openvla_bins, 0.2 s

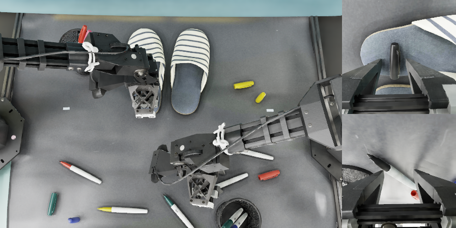R 119 167 752, 48 43 76, 20 -90 38, 40. L -60 -46 796, 2 27 96, -3 -96 27, 32. Camera 784, -1 -28 -96

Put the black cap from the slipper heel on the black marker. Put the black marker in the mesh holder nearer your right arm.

128 128 128 128 128 128 157 128 128 128 128 128 128 127
